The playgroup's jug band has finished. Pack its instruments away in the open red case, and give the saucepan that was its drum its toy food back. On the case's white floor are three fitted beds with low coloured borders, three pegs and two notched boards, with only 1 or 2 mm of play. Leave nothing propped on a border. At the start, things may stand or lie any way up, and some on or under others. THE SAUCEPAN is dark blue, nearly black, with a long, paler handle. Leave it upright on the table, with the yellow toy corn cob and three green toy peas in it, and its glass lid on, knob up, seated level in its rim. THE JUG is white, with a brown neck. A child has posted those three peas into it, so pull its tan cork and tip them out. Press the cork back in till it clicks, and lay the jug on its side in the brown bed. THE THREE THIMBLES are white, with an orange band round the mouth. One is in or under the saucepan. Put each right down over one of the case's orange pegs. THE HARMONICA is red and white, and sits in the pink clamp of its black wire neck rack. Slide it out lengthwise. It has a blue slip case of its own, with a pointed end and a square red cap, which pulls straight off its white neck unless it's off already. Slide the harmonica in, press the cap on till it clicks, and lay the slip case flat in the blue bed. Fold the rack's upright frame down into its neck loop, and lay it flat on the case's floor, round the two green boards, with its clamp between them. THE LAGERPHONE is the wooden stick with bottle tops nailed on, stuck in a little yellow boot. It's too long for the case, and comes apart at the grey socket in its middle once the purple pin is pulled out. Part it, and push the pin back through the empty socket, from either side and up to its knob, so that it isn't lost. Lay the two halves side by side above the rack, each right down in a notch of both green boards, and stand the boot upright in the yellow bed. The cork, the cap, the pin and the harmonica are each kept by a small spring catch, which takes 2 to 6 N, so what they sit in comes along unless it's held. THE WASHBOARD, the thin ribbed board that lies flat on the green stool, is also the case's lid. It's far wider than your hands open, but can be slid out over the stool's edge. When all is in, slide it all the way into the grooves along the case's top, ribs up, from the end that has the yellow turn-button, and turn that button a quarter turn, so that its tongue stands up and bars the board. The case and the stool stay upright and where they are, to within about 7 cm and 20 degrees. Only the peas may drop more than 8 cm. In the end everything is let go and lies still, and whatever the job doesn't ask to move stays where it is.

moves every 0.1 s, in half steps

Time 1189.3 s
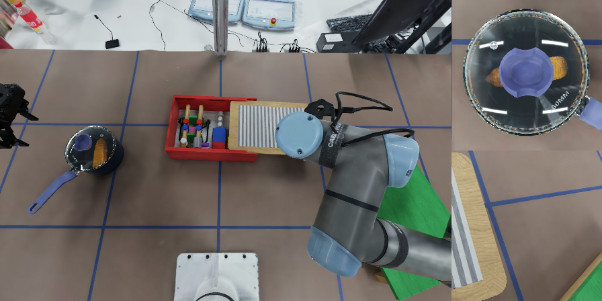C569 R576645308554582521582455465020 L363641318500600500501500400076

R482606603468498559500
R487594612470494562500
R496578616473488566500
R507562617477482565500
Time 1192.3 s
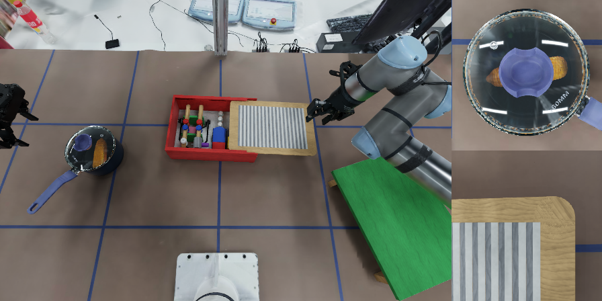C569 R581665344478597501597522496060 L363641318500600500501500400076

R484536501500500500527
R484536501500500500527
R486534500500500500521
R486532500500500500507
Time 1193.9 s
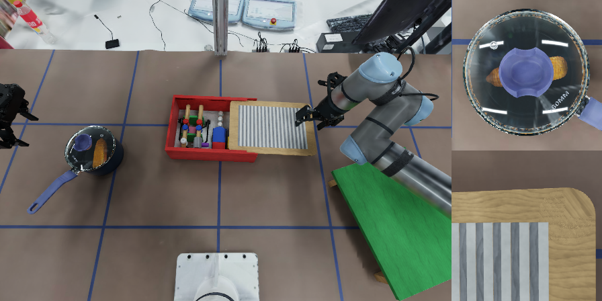C569 R578676344478598501597522496087 L363641318500600500501500400076

R496510499
R496508499
R498508498
R498508500
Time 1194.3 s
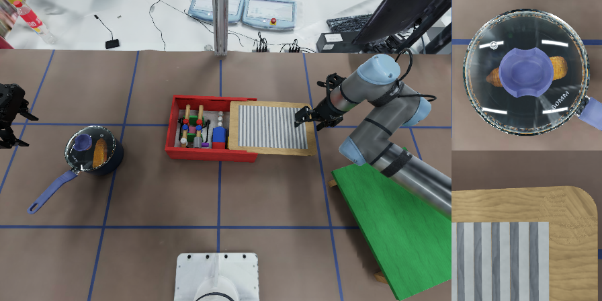C569 R578677344478598501597522496087 L363641318500600500501500400076

R498508500
R498508500
R496508501
R496506501
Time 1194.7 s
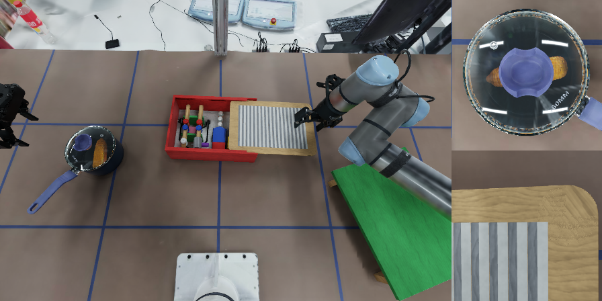C569 R578678344478598501597522496087 L363641318500600500501500400076

R496506501
R496506499
R496508499
R498506498
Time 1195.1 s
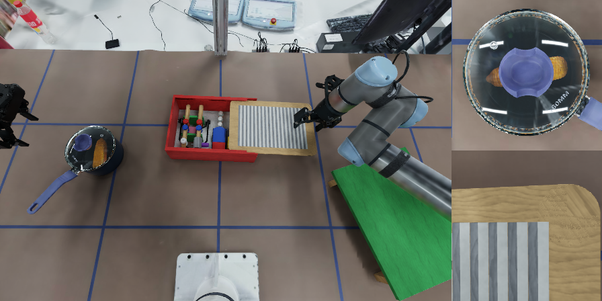C569 R577679344478598501597522496087 L363641318500600500501500400076

R498504500
hold
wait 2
R492500499
R488500500
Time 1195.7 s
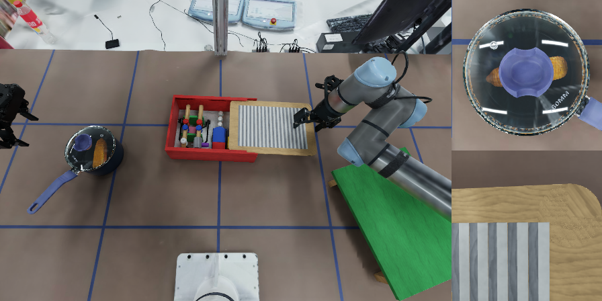C569 R577680344478597501597522496087 L363641318500600500501500400076

R480500500
R474500501
R465500500
R460500501
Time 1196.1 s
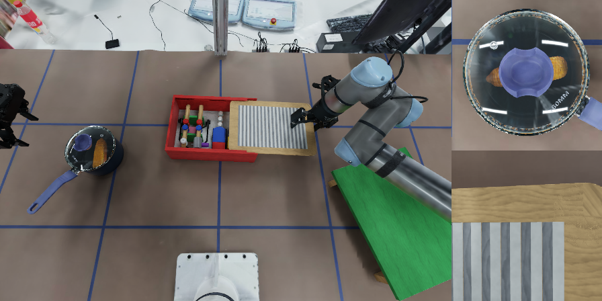C569 R575680345478598501597522496087 L363641318500600500501500400076

R453500500
R447498501
R450500503
R449500501
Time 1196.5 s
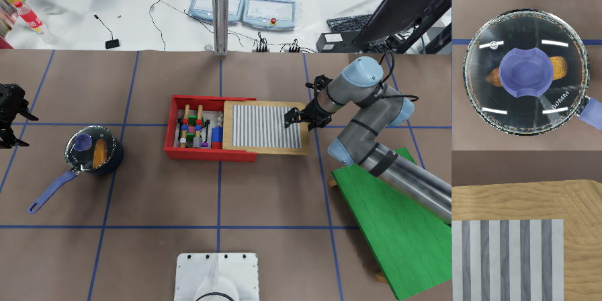C569 R569680345478597501597522496087 L363641318500600500501500400076

R456500502
R458500501
R458500501
R455500500
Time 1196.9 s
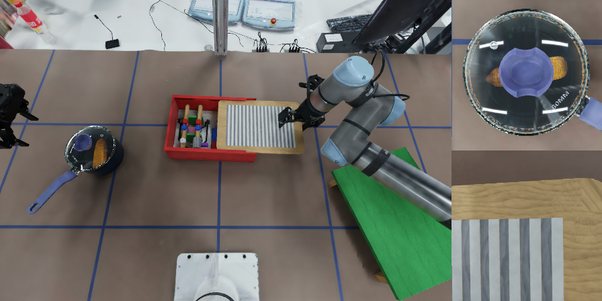C569 R563680345478597501597522496087 L363641318500600500501500400076

R451500501
R451500501
R449500501
R458500501
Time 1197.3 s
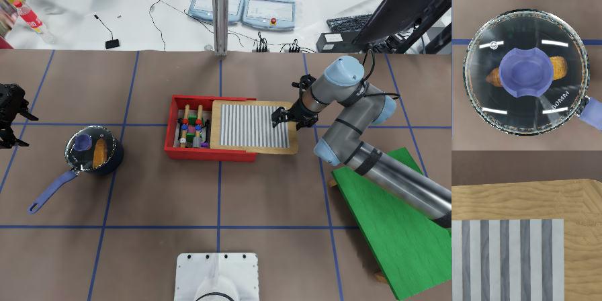C569 R557680345478597501597522496087 L363641318500600500501500400076

R458500501
R456500502
R454500502
R451500501
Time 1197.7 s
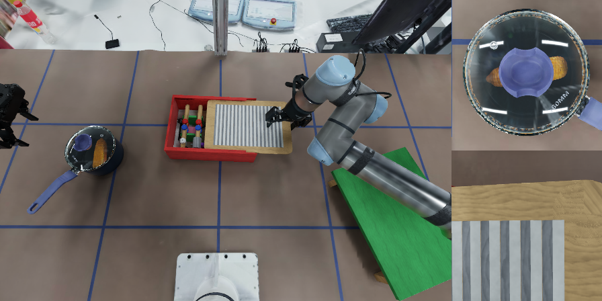C569 R552680345478597501597522496087 L363641318500600500501500400076

R451500501
R451500501
R458500501
R458498501
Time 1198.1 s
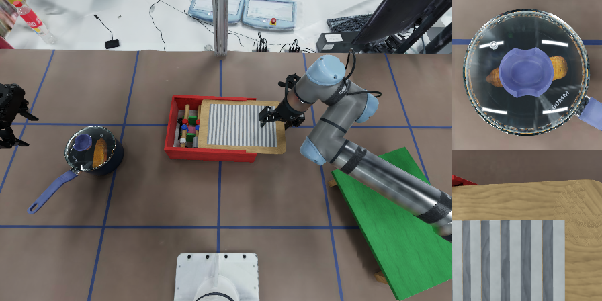C569 R546680345478597501597522496087 L363641318500600500501500400076

R456498502
R454498502
R451496501
R451496501
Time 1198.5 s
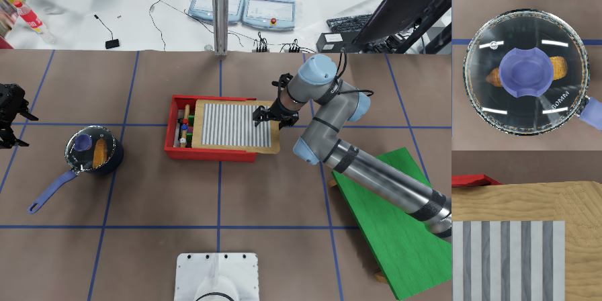C569 R541679346478597501597522496087 L363641318500600500501500400076

R451494501
R453490500
R462490501
R462490501
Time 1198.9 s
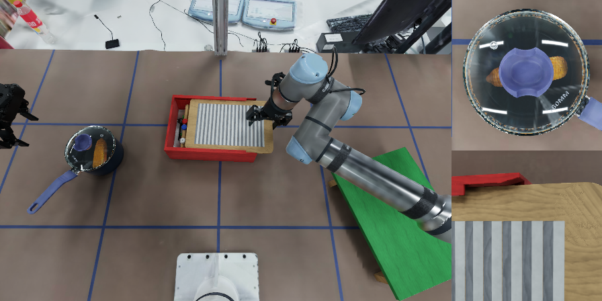C569 R536678346478597501597522496087 L363641318500600500501500400076

R462490501
R466492502
R466494502
R468496502
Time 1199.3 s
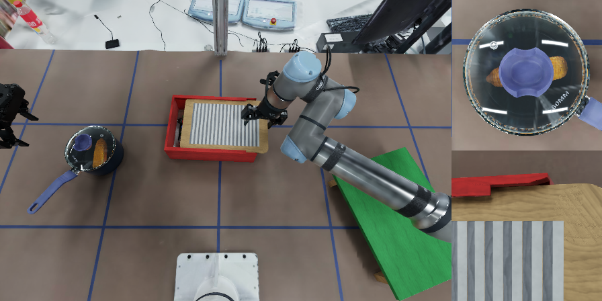C569 R531677346478597501597522496087 L363641318500600500501500400076

R468498502
R472498501
R474500501
R476500500
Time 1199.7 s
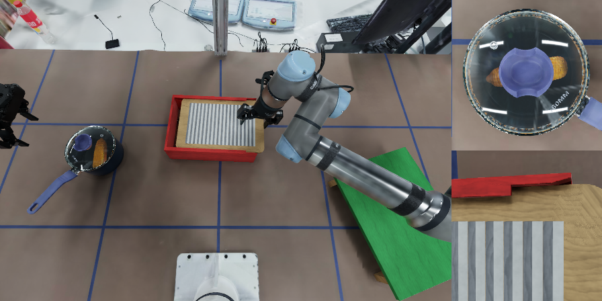C569 R528677346478597501597522496087 L363641318500600500501500400076

R478500500
R480500500
R480500500
R484500499
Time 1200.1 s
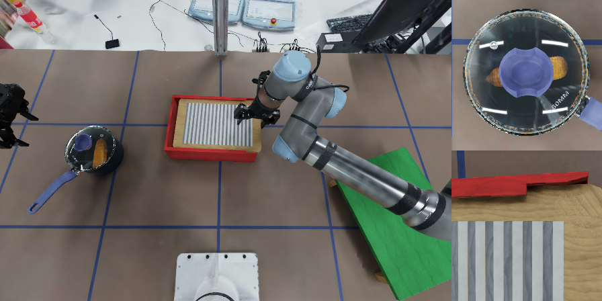C569 R525677346478597501597522496087 L363641318500600500501500400076

R484500499
R486500500
R488500500
R488500500
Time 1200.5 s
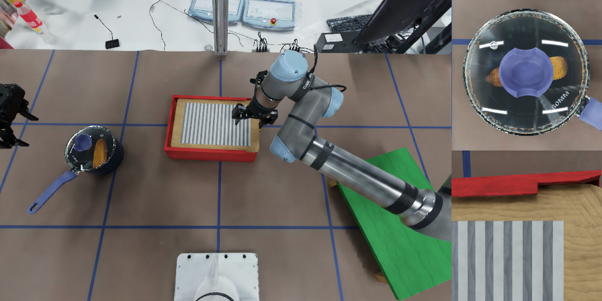C569 R524677346478597501597522496087 L363641318500600500501500400076

R490500500
R492498499
R492498499
R492500499
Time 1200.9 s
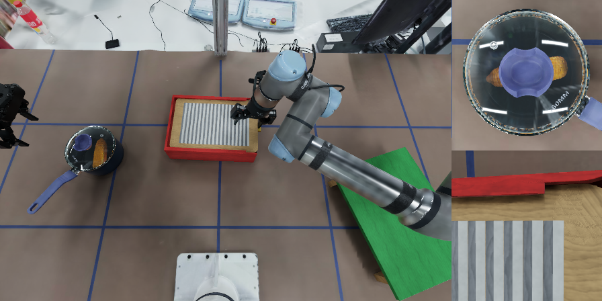C569 R522677346478597501597522496087 L363641318500600500501500400076

R492500499
R492500499
R492500499
R494498501
